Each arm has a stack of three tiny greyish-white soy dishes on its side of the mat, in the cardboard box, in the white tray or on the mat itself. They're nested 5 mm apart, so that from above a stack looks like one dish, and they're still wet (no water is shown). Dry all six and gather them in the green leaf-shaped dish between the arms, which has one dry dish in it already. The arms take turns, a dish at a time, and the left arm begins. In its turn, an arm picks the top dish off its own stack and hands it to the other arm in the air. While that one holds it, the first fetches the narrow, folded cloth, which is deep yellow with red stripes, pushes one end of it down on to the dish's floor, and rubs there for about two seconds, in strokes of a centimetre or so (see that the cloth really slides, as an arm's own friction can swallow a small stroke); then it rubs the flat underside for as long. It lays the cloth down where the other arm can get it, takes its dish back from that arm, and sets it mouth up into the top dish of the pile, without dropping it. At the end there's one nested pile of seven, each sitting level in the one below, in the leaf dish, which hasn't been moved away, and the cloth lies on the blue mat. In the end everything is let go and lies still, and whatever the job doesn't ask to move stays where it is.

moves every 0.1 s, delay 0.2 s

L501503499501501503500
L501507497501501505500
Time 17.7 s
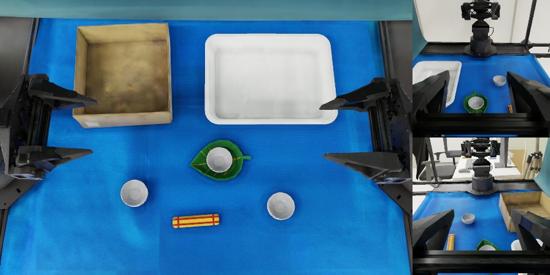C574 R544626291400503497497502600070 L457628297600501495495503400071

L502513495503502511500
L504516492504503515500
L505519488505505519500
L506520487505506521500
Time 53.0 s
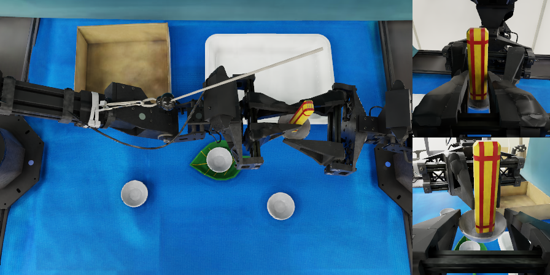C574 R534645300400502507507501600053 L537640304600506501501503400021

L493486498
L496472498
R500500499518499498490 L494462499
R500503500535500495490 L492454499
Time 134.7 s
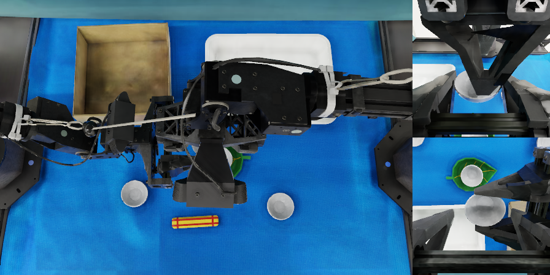C574 R502644290504600501400504502070 L503648297600504496496504400054

R502509502 L502492499
R503506501 L502492499
R503504501 L502492499
R502503501 L501493499
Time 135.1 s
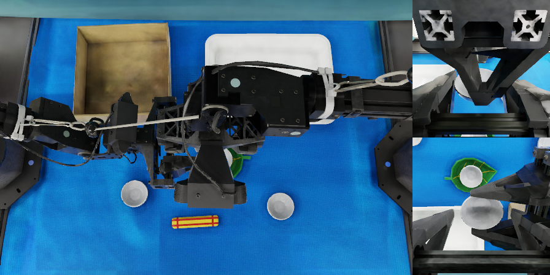C574 R502647290503600501400503502070 L504648296600504496496504400054

R502504502 L500494500
R502504501 L500495500
R502504501 L500496500
R501502501 L500497500
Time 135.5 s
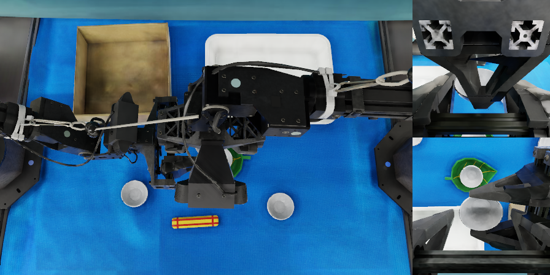C574 R502647290503600501400503501070 L504647296600503496495504400054

R501502501
hold
hold
hold
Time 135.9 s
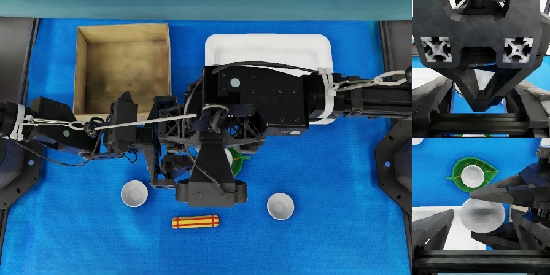C574 R502647290504600501400504502070 L504646296600503496495504400054

hold
R500500500500500500460
R500500500500500499460
R500500500500500500460
R500500501500500500460
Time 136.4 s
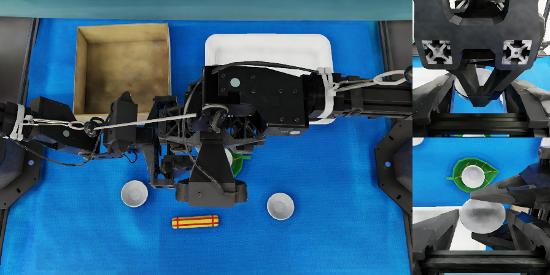C574 R502647290504600501400504502056 L504646296600503496495504400054

R500500500500500500460
R499500500500500500460
L500499500500501500518
L500499500500501500518
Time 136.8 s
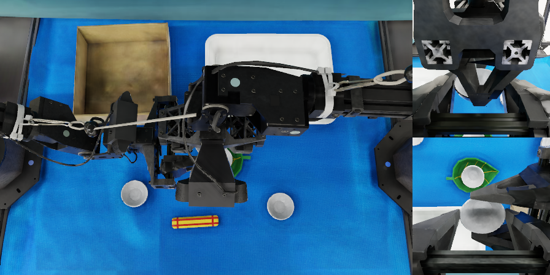C574 R502647290504600501400504502054 L504646296600503496496504400054

L500500501500500500515
L500502501
hold
L500501502
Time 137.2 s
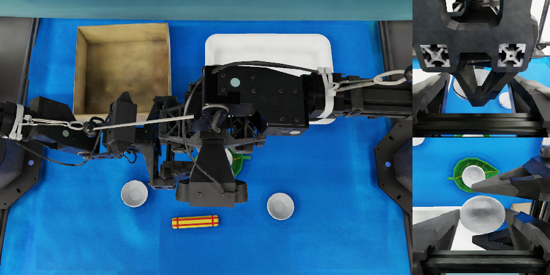C574 R503647290505600501400505502054 L504646296600502495495504400070

hold
L493501500
L485501500
R500500501 L471502500502500504500
L461504500503501507500
L464505500504501507500
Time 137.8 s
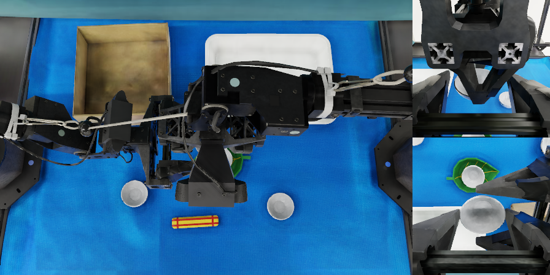C574 R503647290505600501400505502054 L502645296600502495495504400070

R507508501500504500490 L464510498506501511500
R513516502500508500490 L461514496508502516500
R521524502500514500490 L463516493509504520500
R526527502500517500490 L468520490509505521500
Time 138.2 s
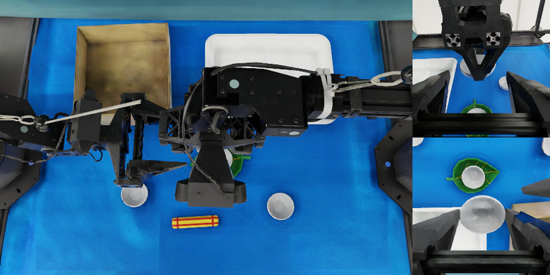C574 R503650290505600501400505504054 L489644296599511495494508401070

R520520502500513501490 L479518492506504516500
R515515502500515501490 L480519491506505516500
R512513502500519500490 L477520491508505519500
R510512501500522500490 L473521489509507521500
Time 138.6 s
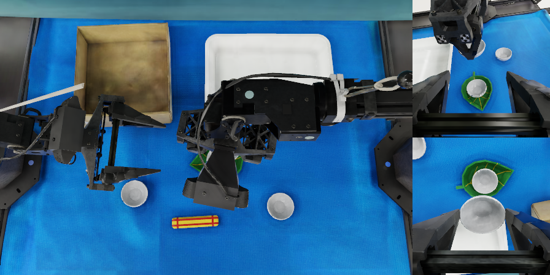C574 R509658291505600500402505521054 L480646293595530492487515402070

R507510501500522500490 L473520487508508522500
R505508501500522501490 L474517487508508521500
R504508501500522500490 L475516488508509521500
R504508501500523500490 L475516489509509521500
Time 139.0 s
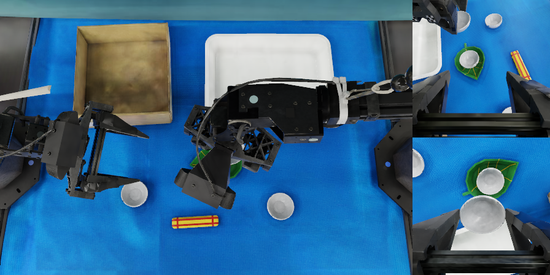C574 R511663291505600499411505546054 L471651290584552489475520405070

R505508500500523500490 L474516489508510521500
R505510501500523500490 L474516488508510521500
R505510500500522500490 L475516488508510520500
R504510500500522500490 L481518489508511520500
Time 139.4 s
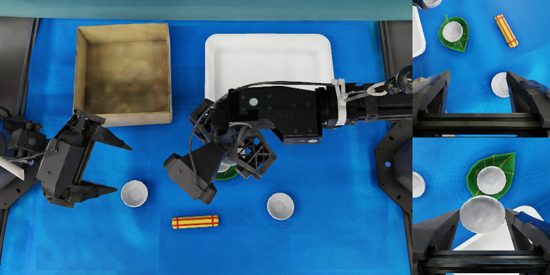C574 R511665291504600498428505569054 L463655286568572487460522411070

R504510500499523499490 L487521492509511520500
R504511501499523499490 L496526494509510521500
R505513501500523499490 L502529495510510521500
R505514500500522499490 L506531496509511521500
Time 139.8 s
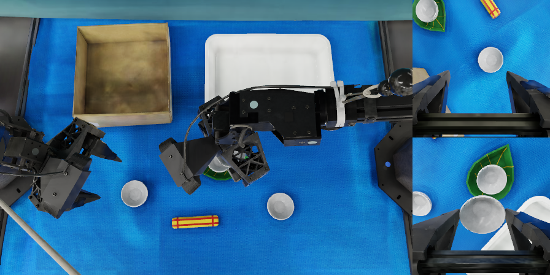C574 R511667292503600496447504584054 L458659283552585487447520418070

R505514501500522499490 L508531497509511521500
R504514500500522499490 L508531498508511521500
R504514501500521498490 L507530498507510520500
R504511500500514498490 L504522499505507514500
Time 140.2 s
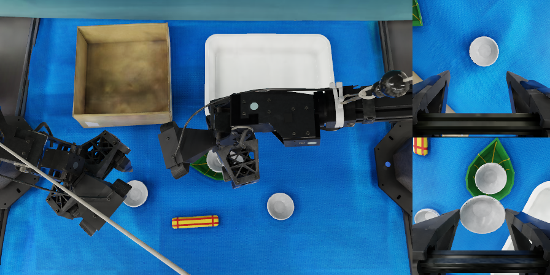C574 R511670292501600495476505597054 L461669281526596493431513429070

R505511500500513498490 L503518499504506512500
R505510500500513499490 L503517499503506511500
R505511500500513499490 L503517499503506511500
R504509501500510499490 L502513499502505509500
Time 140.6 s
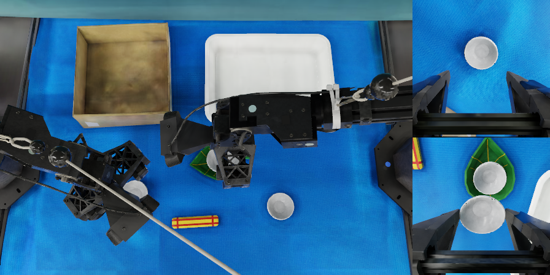C574 R511672292500600495495505600054 L464676281509600497424505436070

R504510500500512498490 L501511499502504508500
R505512500500516498490 L501511500502504507500
R505511500500514498490 L500509500501503506500
R505512500500515499490 L499506500501502504500
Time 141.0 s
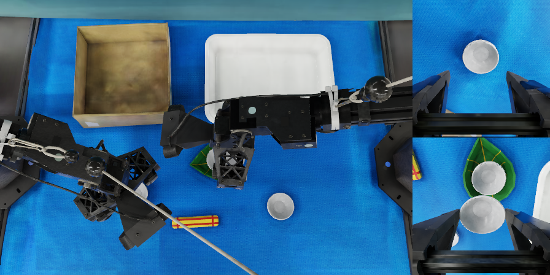C574 R511674292499600495510505599054 L466680280500600499420499440070

R505512500500517499490 L498504500
R505511501500515499490 L498503500
R505510501500511498490 L498503500
R504508501500506498490 L498503500
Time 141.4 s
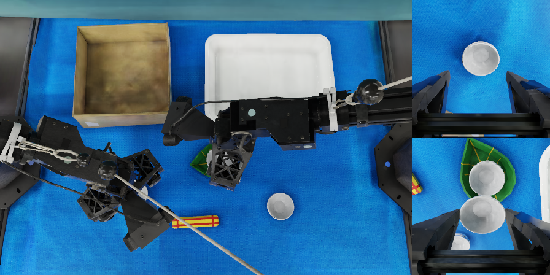C574 R511676293498600495530506595054 L466681280497600500419498441070

R504507501500503498490 L499502500
R504505501
R504505501
R504505501
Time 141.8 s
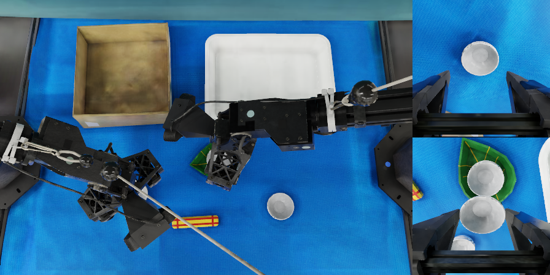C574 R512677293498600495536506593054 L466682280496600500419497442070

R504505501
R504504501
R502502500
hold
hold
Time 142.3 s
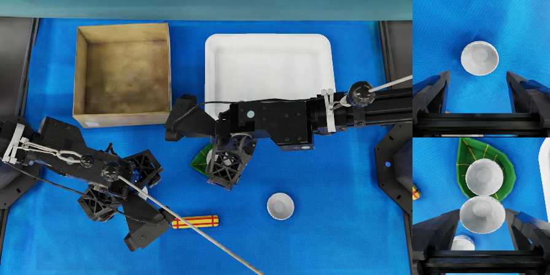C574 R512678293499600495537505593054 L466682280496600500419496442070

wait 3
R497503502 L499504500
R494506503 L499508500
R488511507 L498517500
R484511508500501501490 L497520499
R482509508 L495520500
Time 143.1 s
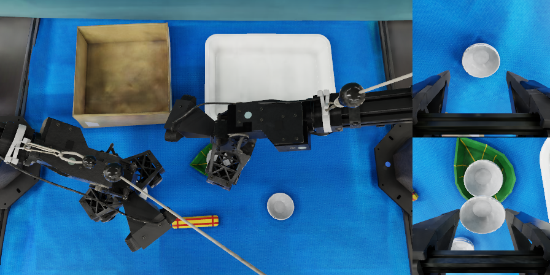C574 R512681293501600495537505593054 L466683280496600500419497442070

R486507505 L496515500
R489507502 L496512501
R491506501 L495510501
R491504502500500503490 L494509501
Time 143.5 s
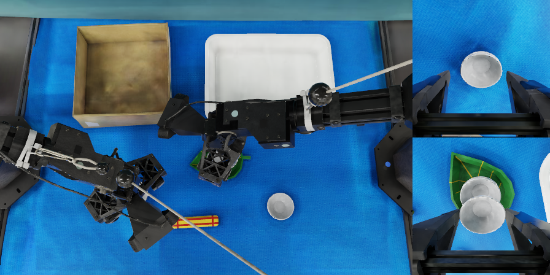C574 R509686296501600495539505592054 L467688280497600500419497442070

R492502502 L495507501
R493503501 L495505501
R495504501 L495504501
R497503500 L495503500
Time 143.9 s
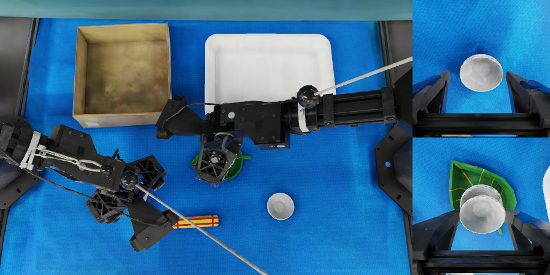C574 R507689296500600495539505592054 L467690280497600500419497442070

R498501499 L495503501
L495503501
L496503501
L498502500
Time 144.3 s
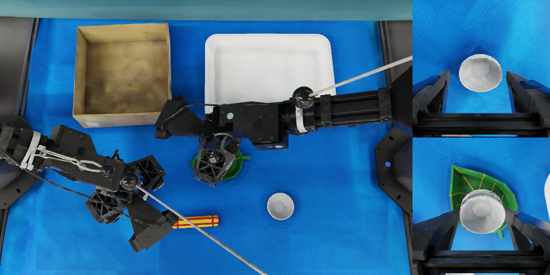C574 R506690296499600495539506592054 L466690280496600500419497442070

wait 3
R500501500
R500504500
R500506500
R501507500
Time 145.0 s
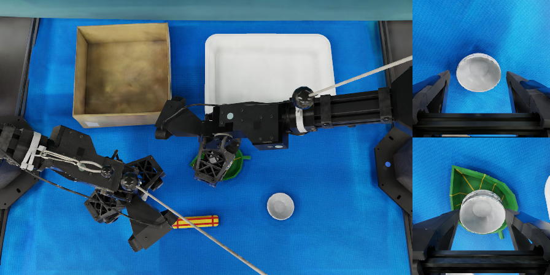C574 R506690296498600495539506592054 L466691280496600500419496442070

R501505500
R501503500
hold
hold
